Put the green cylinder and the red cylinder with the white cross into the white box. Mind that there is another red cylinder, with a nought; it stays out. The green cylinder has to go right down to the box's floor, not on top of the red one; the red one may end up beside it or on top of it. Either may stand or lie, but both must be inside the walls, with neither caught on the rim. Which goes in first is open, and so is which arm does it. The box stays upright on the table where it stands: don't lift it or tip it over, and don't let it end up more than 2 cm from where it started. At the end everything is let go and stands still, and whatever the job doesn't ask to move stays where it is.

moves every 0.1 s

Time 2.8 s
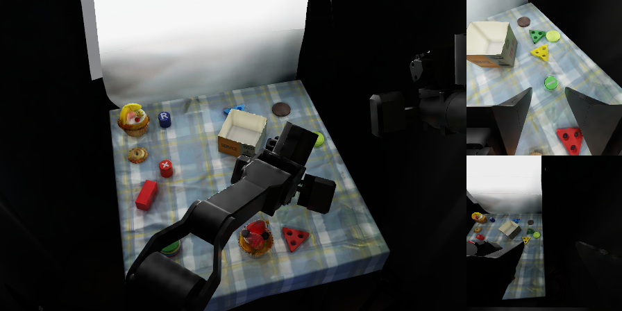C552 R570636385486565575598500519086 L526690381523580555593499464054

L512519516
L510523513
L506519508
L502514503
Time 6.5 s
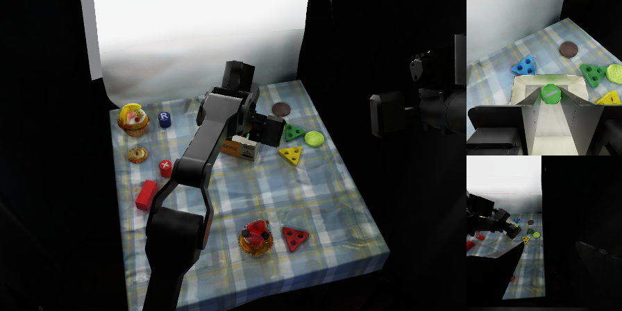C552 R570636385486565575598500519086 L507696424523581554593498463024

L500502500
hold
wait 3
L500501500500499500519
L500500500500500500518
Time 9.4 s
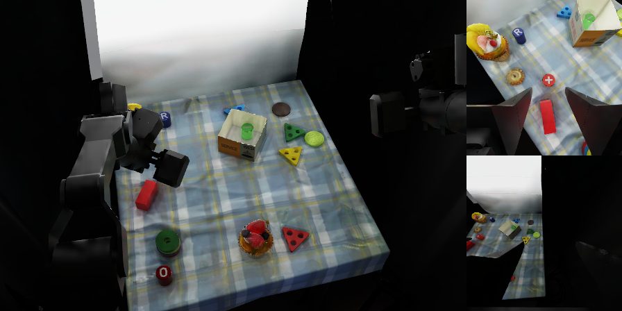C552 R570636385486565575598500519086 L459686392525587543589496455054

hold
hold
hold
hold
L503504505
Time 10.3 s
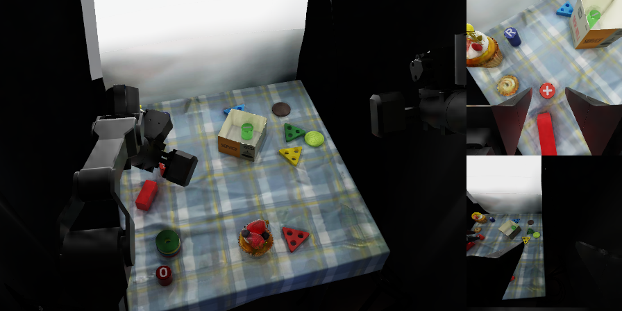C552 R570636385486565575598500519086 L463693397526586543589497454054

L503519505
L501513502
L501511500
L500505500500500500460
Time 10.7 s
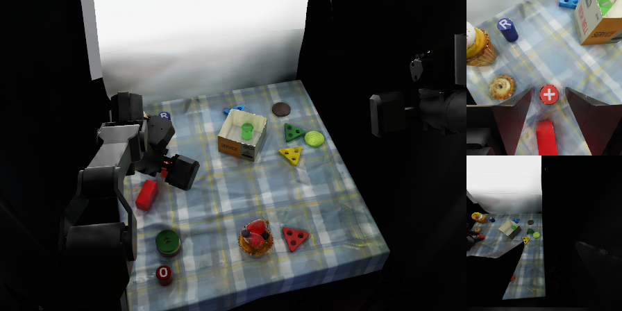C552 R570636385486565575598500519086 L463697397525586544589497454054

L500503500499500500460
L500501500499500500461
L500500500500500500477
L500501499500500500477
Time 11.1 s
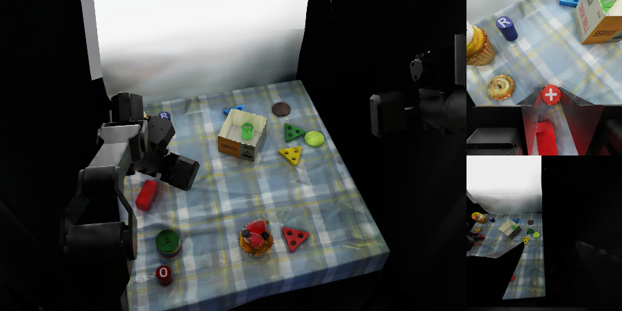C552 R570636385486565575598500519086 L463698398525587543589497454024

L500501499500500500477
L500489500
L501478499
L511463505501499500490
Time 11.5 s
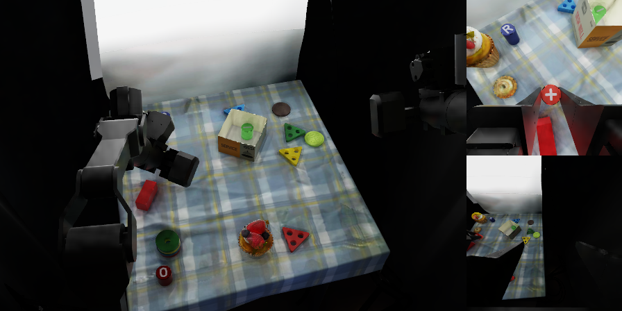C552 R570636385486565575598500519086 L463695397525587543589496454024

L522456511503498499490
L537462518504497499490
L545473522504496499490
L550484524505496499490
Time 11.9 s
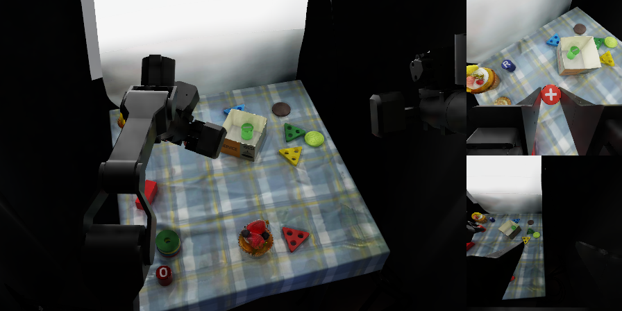C552 R570636385486565575598500519086 L479680405524584548591498458024

L550491524505496498490
L549494524504496498490
L549495523504497499490
L537498518503498499490
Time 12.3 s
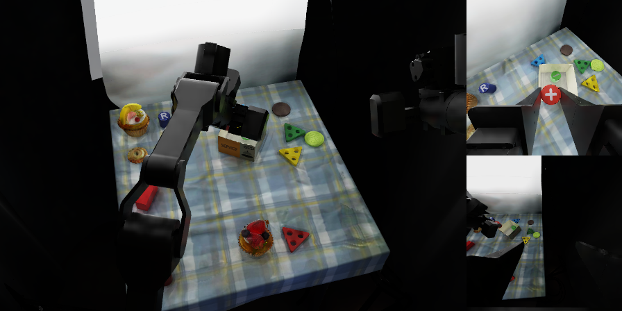C552 R570636385486565575598500519086 L496678413523581553593499462024

L526500513
L511499507
L504499502
hold
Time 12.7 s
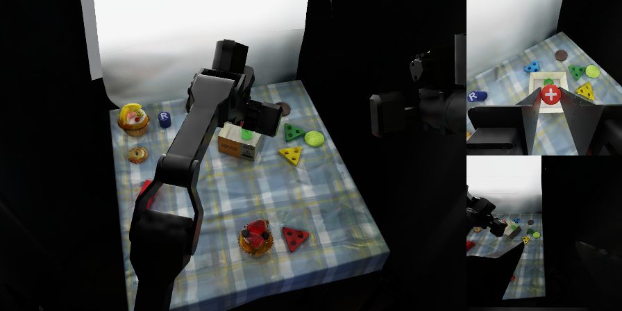C552 R570636385486565575598500519086 L503678416523581554593499462024

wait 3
L501507500499499501490
L501516499497499501490
L501524499494500501490
L501528499492500502490
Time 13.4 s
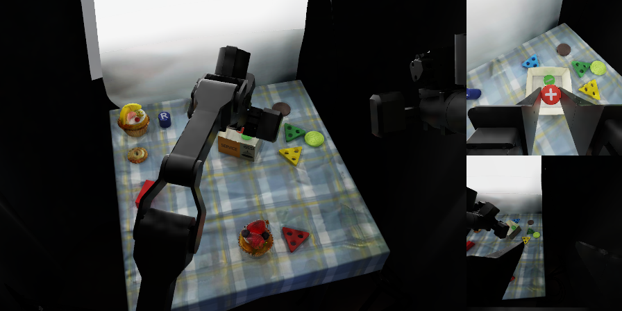C552 R570636385486565575598500519086 L503683416521583552593499463024

L501524501493500502490
L501520502495500502490
L502513503
L502510503
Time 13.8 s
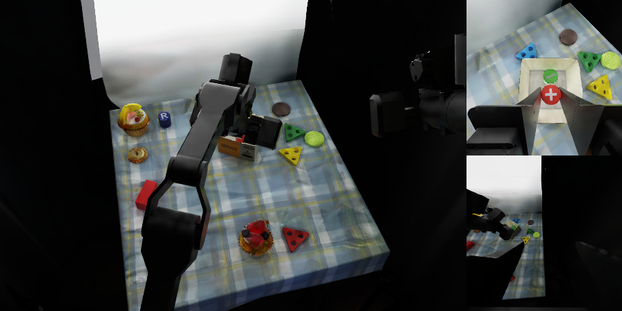C552 R570636385486565575598500519086 L504692417520587545593498463024

L501504502
L501502501
hold
hold
L500500500500500500518
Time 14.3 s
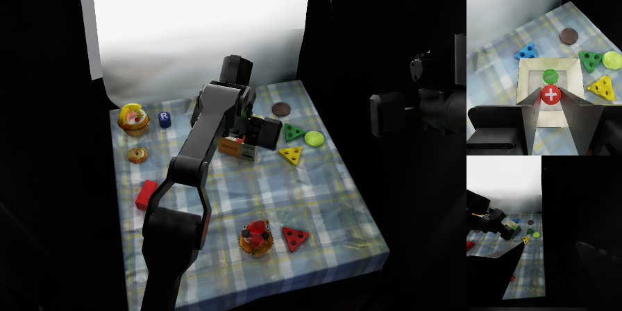C552 R570636385486565575598500519086 L504693417520587545593498463024

L500500500500500500518
L500500500500500500518
hold
hold
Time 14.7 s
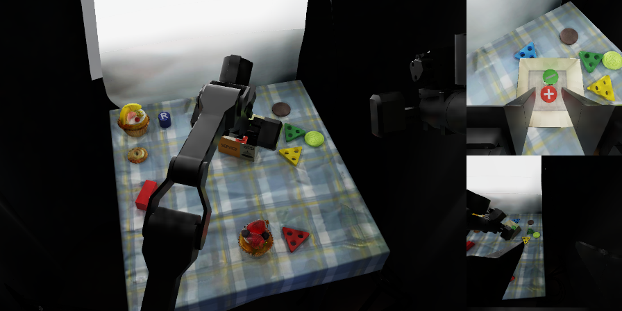C552 R570636385486565575598500519086 L504693417520587545593498463041

hold
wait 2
L500487501504500498500
L500475501508500497500
L499456496508500498500
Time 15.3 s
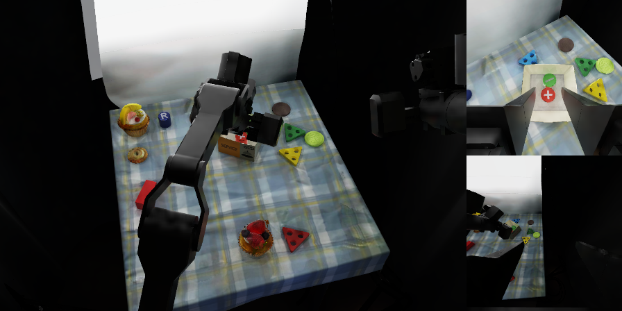C552 R570636385486565575598500519086 L504686417521584551593499463041

L498444492506500499500
L495444480502500499529
L491453470499500500529
L492473470495500501516
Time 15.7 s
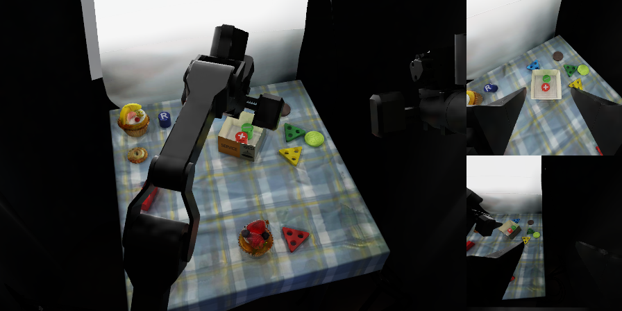C552 R570636385486565575598500519086 L502666409522582552593499464072

L494487476494500502500
L497495487496500501500
L499498495
hold
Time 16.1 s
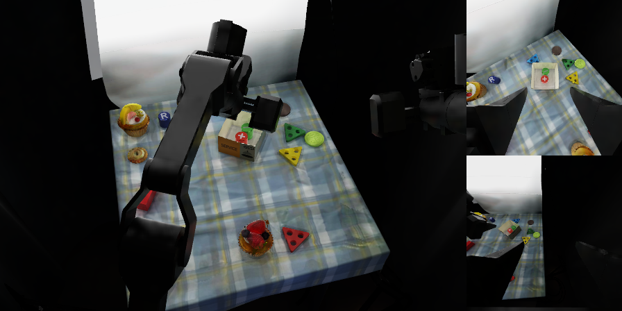C552 R570636385486565575598500519086 L501664405521585549593498464070

hold
hold
hold
hold
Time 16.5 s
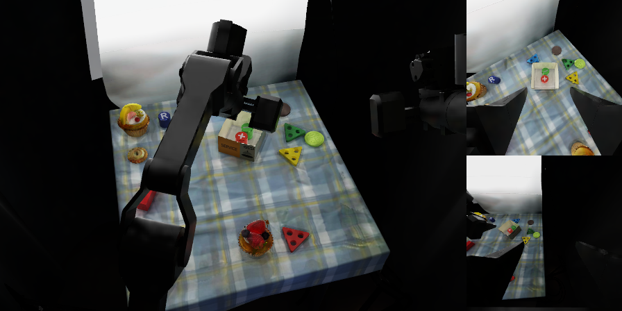C552 R570636385486565575598500519086 L501663405521585549593498464070

hold
hold
hold
hold
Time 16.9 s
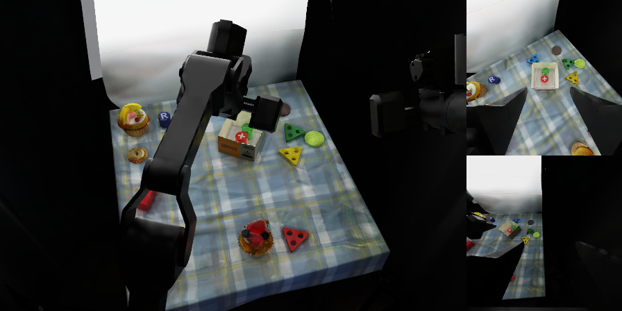C552 R570636385486565575598500519086 L501664405521585549593498464070

hold
hold
hold
hold
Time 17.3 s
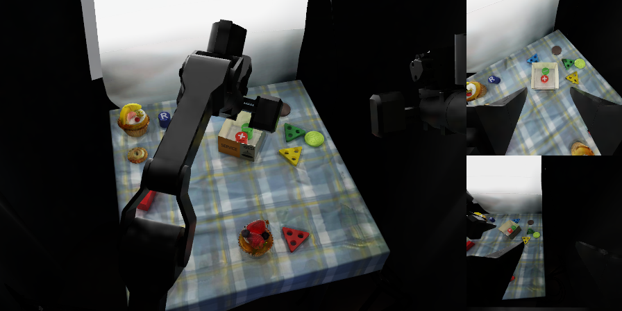C552 R570636385486565575598500519086 L501664405521585549593498464070

done
